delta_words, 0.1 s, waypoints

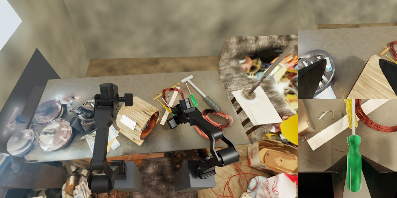R 160 936 443, -23 89 39, 86 0 52, 17. L -190 700 466, -1 64 77, 100 1 0, 86. Camera 990, -2 84 54, 100 3 0

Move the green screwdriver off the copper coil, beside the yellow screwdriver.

R left 11 down 21 near 29 ccw 1 close 17
